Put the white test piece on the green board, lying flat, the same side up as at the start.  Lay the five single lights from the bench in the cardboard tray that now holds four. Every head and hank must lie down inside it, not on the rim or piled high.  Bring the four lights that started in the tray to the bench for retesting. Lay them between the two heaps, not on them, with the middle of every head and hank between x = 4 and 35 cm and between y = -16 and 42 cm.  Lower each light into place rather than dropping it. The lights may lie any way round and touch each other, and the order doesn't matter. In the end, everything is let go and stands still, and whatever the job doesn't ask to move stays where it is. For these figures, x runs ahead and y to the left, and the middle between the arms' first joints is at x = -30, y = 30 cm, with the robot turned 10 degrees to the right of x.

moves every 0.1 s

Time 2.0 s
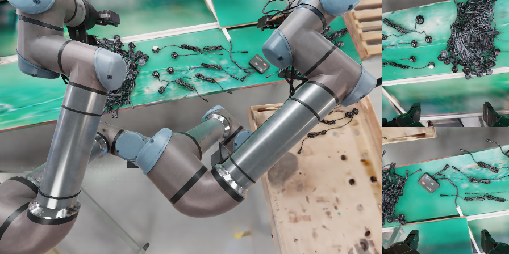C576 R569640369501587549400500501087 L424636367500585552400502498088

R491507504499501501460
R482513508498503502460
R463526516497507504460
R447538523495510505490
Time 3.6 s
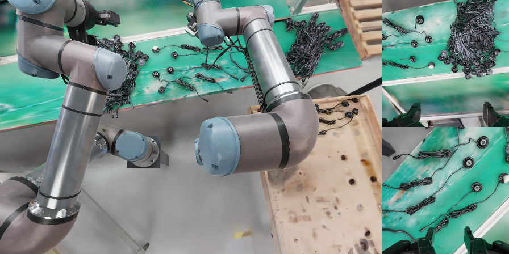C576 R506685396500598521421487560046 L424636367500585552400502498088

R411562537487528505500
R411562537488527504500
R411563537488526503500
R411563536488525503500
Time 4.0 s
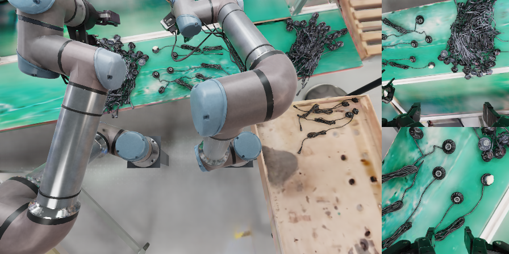C576 R485700405500599511437492577046 L424636367500585552400502498088

R414561535491523502500
R416560534494521502500
R429551529498517502500
R440543525501513502500
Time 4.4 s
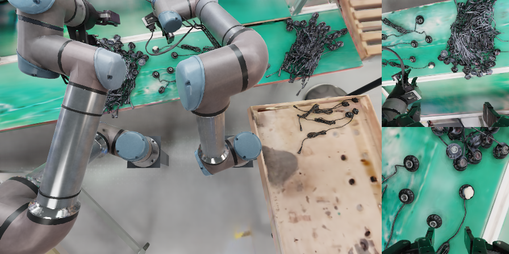C576 R465714413500600505452496587046 L424636367500585552400502498088

R459529518502509502500
R474518511502505501500
R486510506
R493505503
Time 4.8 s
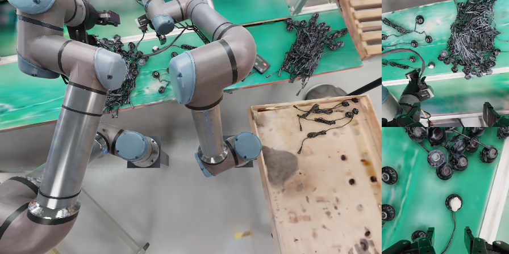C576 R457719416499600506457494590046 L424636367500585552400502498088

R497502502
R498501501
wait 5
R494507501499502501500
R486514501499505501500
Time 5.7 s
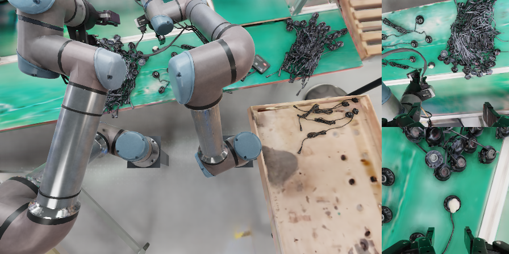C576 R456720416499600507457494590046 L424636367500585552400502498088

R477528502496509500500
R469540502492512500500
R472545502492510499500
R478546501494508500500
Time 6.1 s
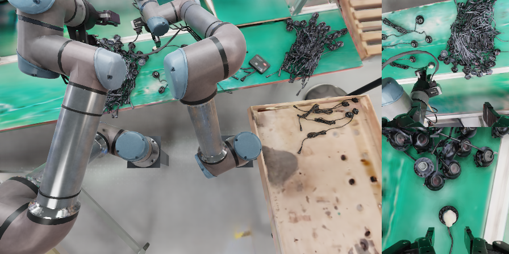C576 R450728417499600502465498594046 L424636367500585552400502498088

R486543500496505500500
R492539499498502500500
R496528500
R498519499
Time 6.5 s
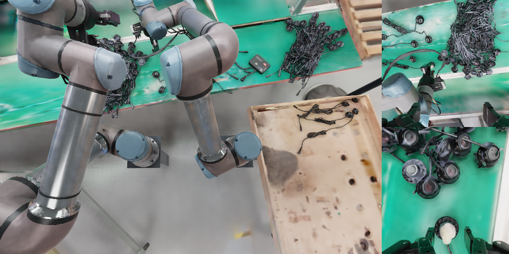C576 R448736417500600500467500595046 L424636367500585552400502498088

R500511499
R500506499
R500503499
R500502499
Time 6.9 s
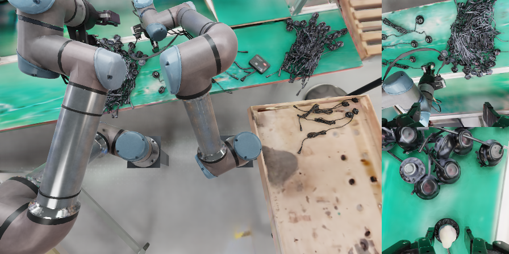C576 R448739417500600500467500594046 L424636367500585552400502498088

R500502499
hold
hold
hold
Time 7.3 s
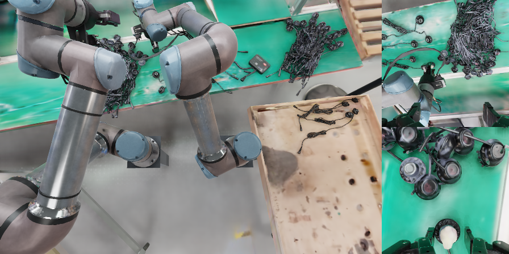C576 R448739417500600500467500594046 L424636367500585552400502498088

hold
hold
R500499500500500500460
R500499500500500500460
R500499500500500500460
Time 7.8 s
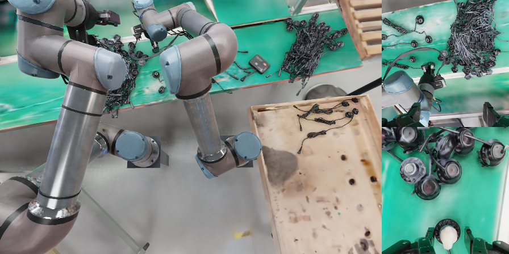C576 R448739417500600500467500594040 L424636367500585552400502498088

hold
R500486500500500500465
R500474499500500500473
R500463499500500500473
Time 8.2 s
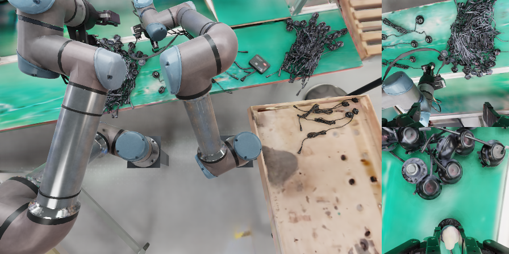C576 R448737417500600499467501594027 L424636367500585552400502498088

R500454500500500500473
R500463500
R500474500
R500484500
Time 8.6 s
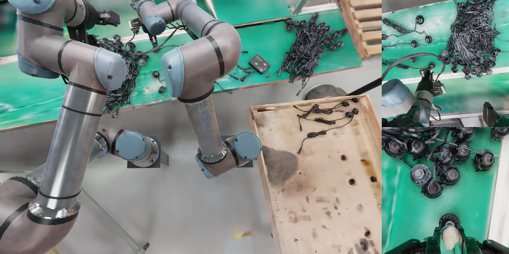C576 R448729416500600499467501594027 L424636367500585552400502498088

R499491501
R499494501
R499496501
R500497501
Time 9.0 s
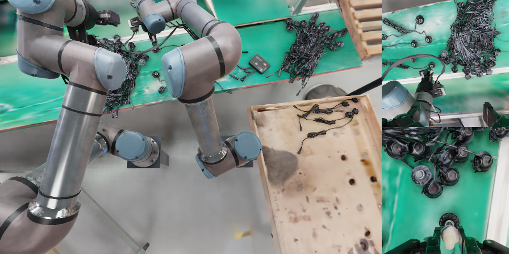C576 R448727416500600499467501594027 L424636367500585552400502498088

hold
hold
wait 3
R511501506500501500490
R522501511500502500490
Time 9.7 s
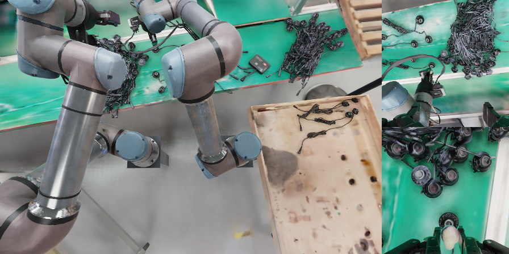C576 R448727417500600499467501595027 L424636367500585552400502498088

R545501522500505500490
R564501531500507499490
R580500540500510499490
R591500545500511499490
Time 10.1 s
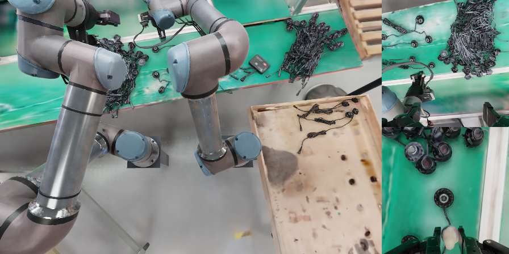C576 R461727424500600499473501596027 L424636367500585552400502498088

R598500548500513500490
R602500550500514500490
R603500550500515500490
R604500551500515500490
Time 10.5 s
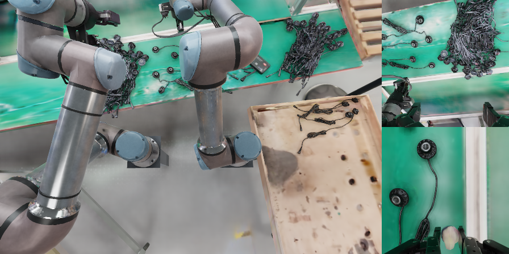C576 R485726436500600500484500599027 L424636367500585552400502498088

R604500551500516500490
R604502551500516500490
R604502551500515500490
R604502551500515499490
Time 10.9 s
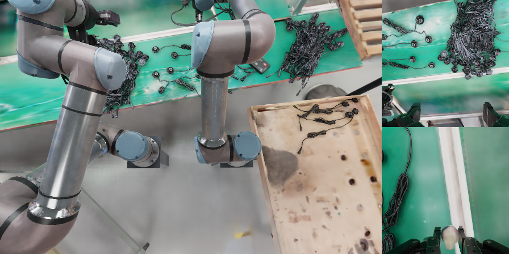C576 R507726448500600500495500600027 L424636367500585552400502498088

R604502551500514499490
R605502550500513499490
R598505547500510500490
R591508543500508500490
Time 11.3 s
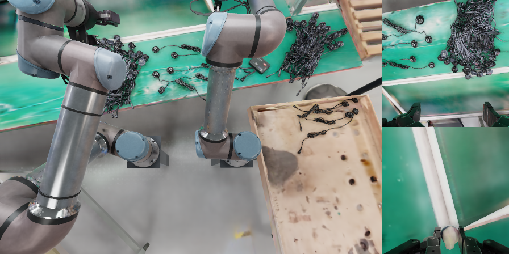C576 R531726460501600501507499600027 L424636367500585552400502498088

R569516533499505500490
R550523523499503500490
R530528514
R517531507
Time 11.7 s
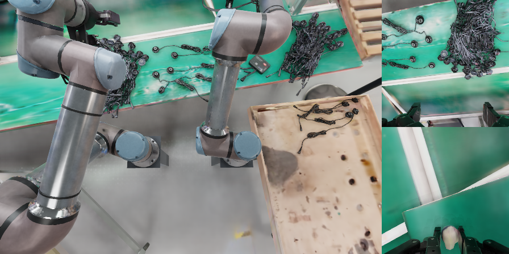C576 R548730468500600500511500599027 L424636367500585552400502498088

R509525504
R504518502
R502513500
R501509499
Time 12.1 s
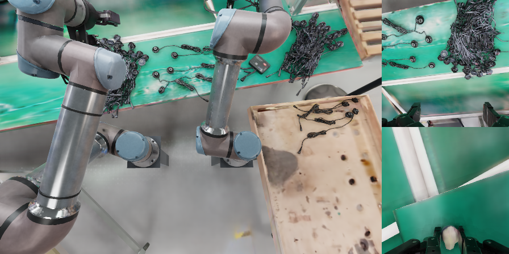C576 R549734469501600500511500599027 L424636367500585552400502498088

R501506499
R501504499
R500503499
R500501500
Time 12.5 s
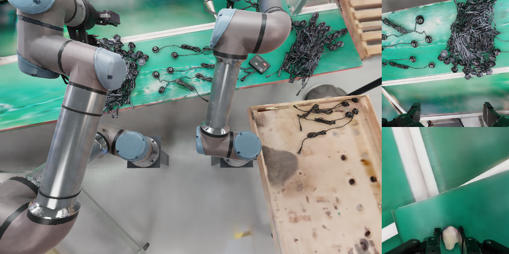C576 R549736469501600500511500599027 L424636367500585552400502498088

hold
hold
hold
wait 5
R500499500500500500519
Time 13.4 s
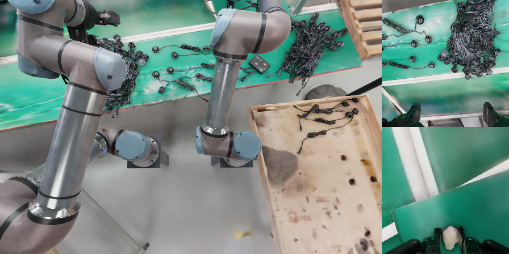C576 R549736469501600500511500599027 L424636367500585552400502498088

R500499500500500500519
R500487500500500500519
R500474500500500500519
R498465489501500500517
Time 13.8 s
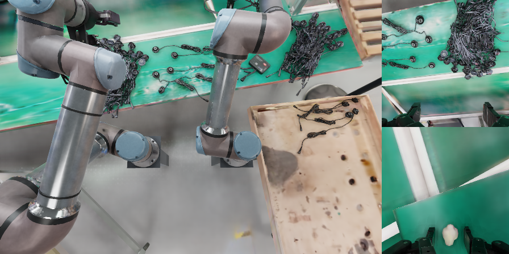C576 R549734469501600499511501599045 L424636367500585552400502498088

R497459479
R494468453
R490478430
R488486411
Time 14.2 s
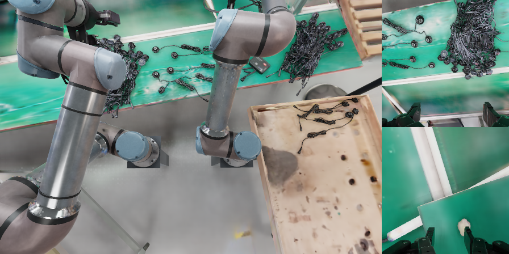C576 R548725460501600500511500599045 L424636367500585552400502498088

R486491398
R486492390
R485492386
R485490384
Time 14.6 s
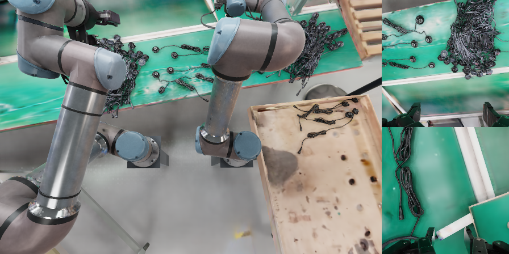C576 R545723435501600500511500599045 L424636367500585552400502498088

R485489384
R485488386
R485488389
R487490405
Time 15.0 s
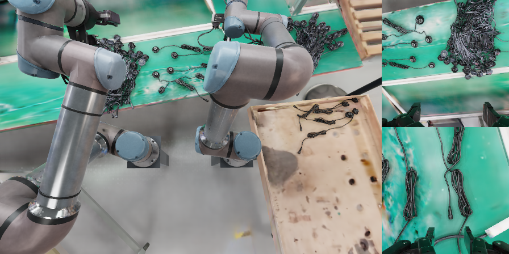C576 R542719407501600500511500599045 L424636367500585552400502498088

R489492420
R493495446
R496497466
R498499482
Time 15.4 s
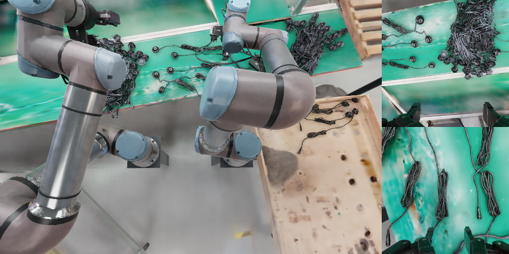C576 R540718392501600500511499599045 L424636367500585552400502498088

R499500491
R500500495
R500501498
hold
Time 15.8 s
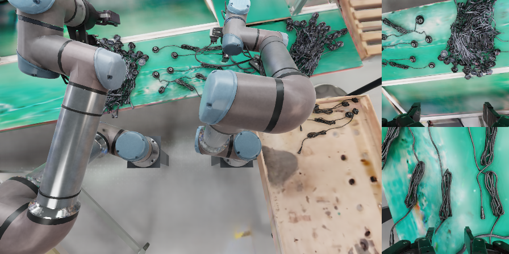C576 R539718391501600500511499599045 L424636367500585552400502498088

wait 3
R491509501500500501500
R482517501
R467535502499501501500
R455549502
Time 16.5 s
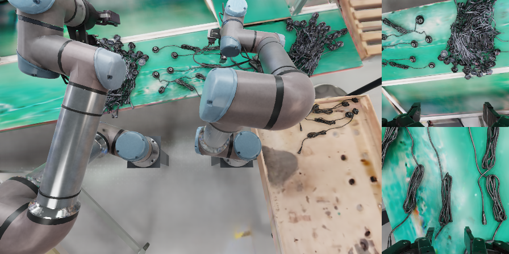C576 R536722391500600501511499599045 L424636367500585552400502498088

R459555502
R465556501
R477551500
R486546500
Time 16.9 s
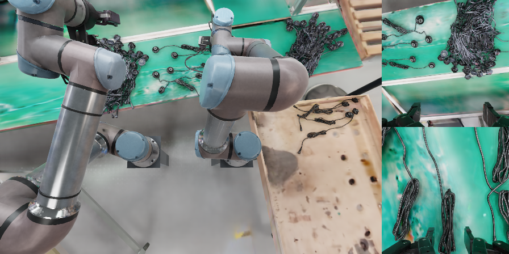C576 R527734391500600500512500599045 L424636367500585552400502498088

R493533500
R496522500
R498513499
R499507499
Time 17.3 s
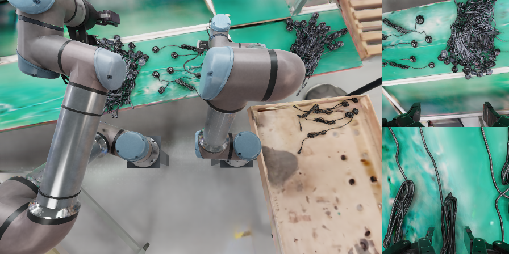C576 R526741392500600500512500599045 L424636367500585552400502498088

R499504499
R499502499
hold
hold
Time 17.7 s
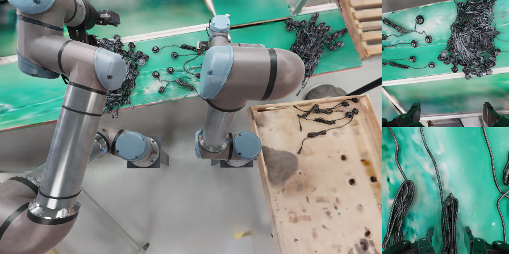C576 R526741391500600500512500599045 L424636367500585552400502498088

hold
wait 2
R500499500500501501460
R500499500500501501460
R501499500500501500460
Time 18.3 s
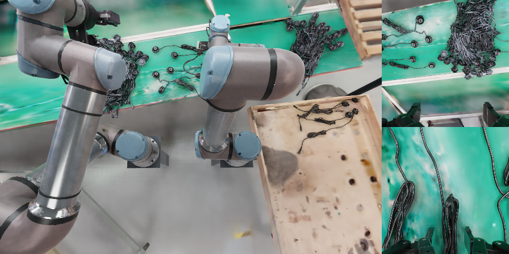C576 R526741391499600500512500599045 L424636367500585552400502498088

hold
R501488501500500500465
R501477501500500500476
R500454501500500500476
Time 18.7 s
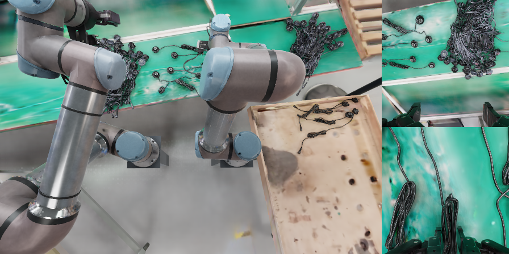C576 R526739391499600499513501599024 L424636367500585552400502498088

R500435501500500500476
R500417501
R500405501
R500398500
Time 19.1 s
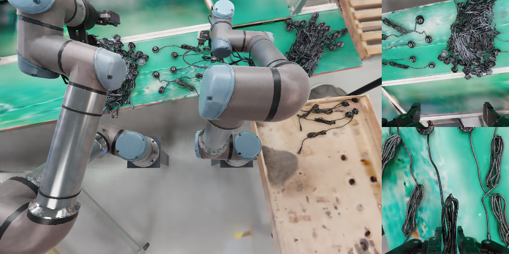C576 R526721391499600499513501599024 L424636367500585552400502498088

R500394500
R500396500
R500398499
R500413499
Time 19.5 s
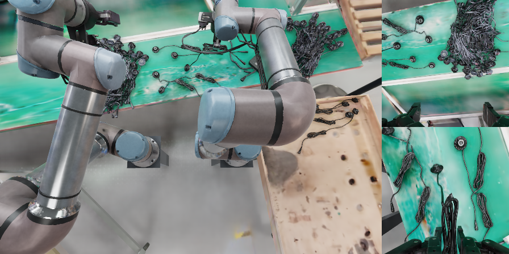C576 R526697392499600499513501599024 L424636367500585552400502498088

R499428499
R499451500
R499469500
R499483500
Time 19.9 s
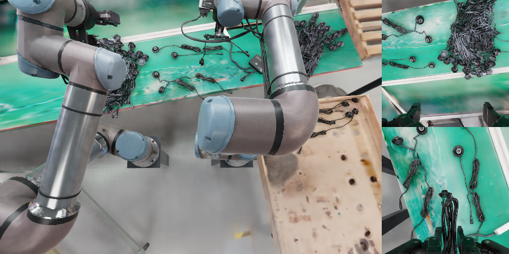C576 R526683391499600499513501599024 L424636367500585552400502498088

R500491501
R500496501
R500498501
hold
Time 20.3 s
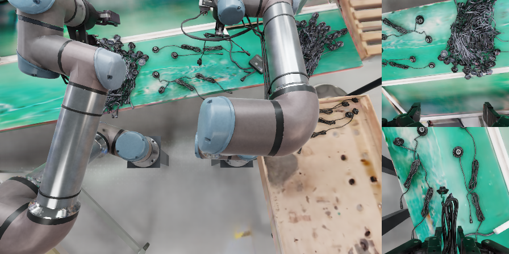C576 R526682391499600499513501599024 L424636367500585552400502498088

hold
hold
hold
hold
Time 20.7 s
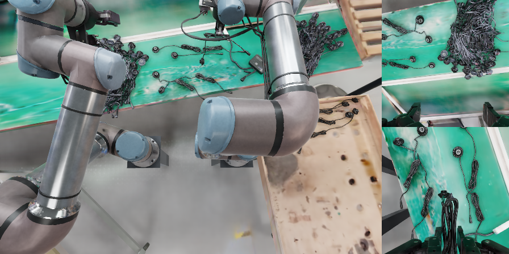C576 R526681391499600499513501599024 L424636367500585552400502498088

hold
hold
hold
hold
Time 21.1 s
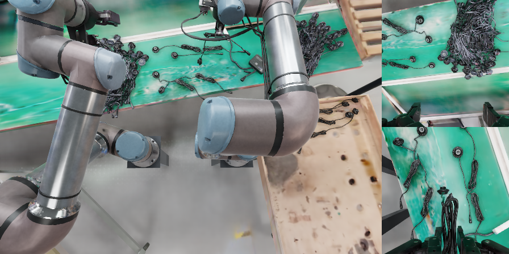C576 R526681392499600500513501599024 L424636367500585552400502498088

R511500494
R522501488
R545501476500501500490
R564501466500502500490
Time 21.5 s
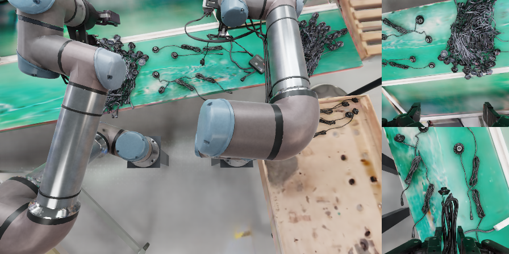C576 R531682389499600500513500599024 L424636367500585552400502498088

R580501456500503499490
R591502450500504499490
R596502447500505499490
R599502445500506500490
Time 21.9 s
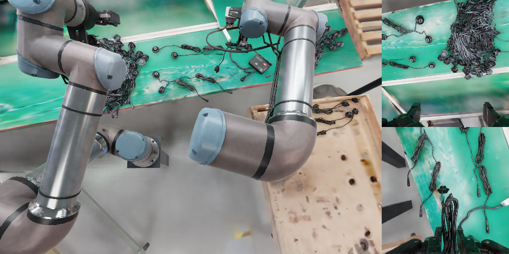C576 R552682379500600500516500599024 L424636367500585552400502498088

R601502444500507500490
R601502443500507500490
R601503442500507500490
R600504442500507500490
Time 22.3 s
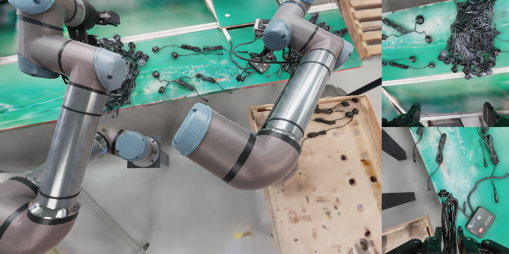C576 R577682366500600500522500598024 L424636367500585552400502498088

R599507439500507500490
R597510437500508500490
R594514433500508500490
R592517430500508500490
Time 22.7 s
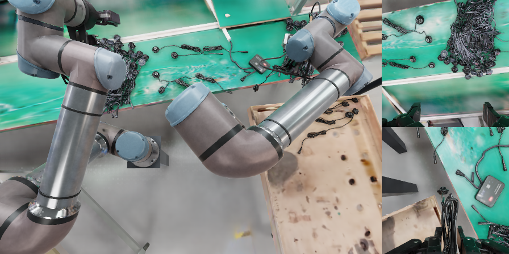C576 R601684351500600500528500596024 L424636367500585552400502498088

R588522426500508500490
R584525423500508500490
R580530420500508500490
R576534418500508500490
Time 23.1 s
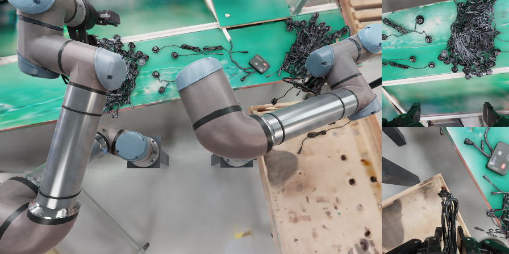C576 R622690334500600500534500594024 L424636367500585552400502498088

R572538416500508500490
R569540414500508500490
R568541414500507500490
R567542413500507500490
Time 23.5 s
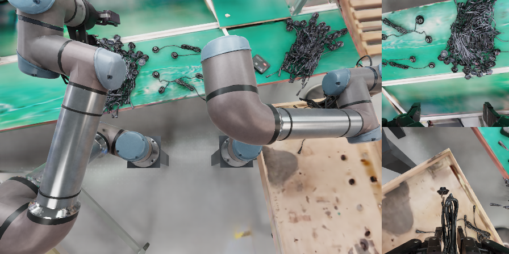C576 R640699314501600500540499592024 L424636367500585552400502498088

R568544415500507500490
R570545417500506500490
R574547422500506500490
R577548426500506500490
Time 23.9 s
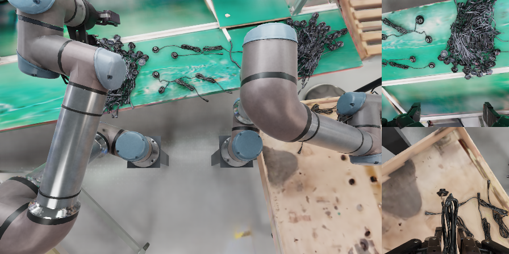C576 R657710295501600500545499589024 L424636367500585552400502498088

R582549433500505500490
R585551438500504500490
R587554442
R587557445
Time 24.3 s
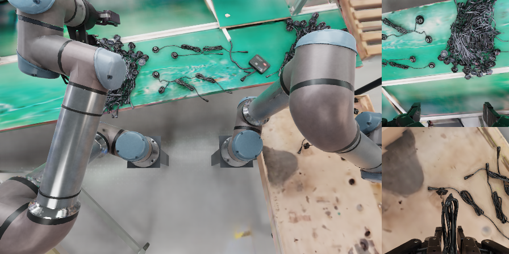C576 R674720281501600500548499588024 L424636367500585552400502498088

R586561448
R585565450
R582570452
R580573453
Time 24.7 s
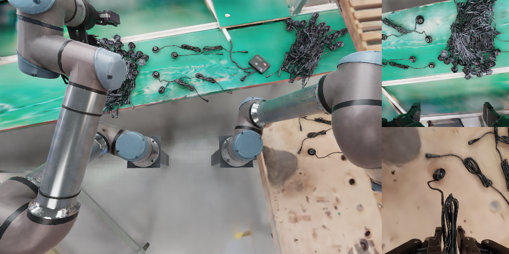C576 R698737268501600500548499588024 L424636367500585552400502498088

R573577457
R566580461
R551574470
R537566477
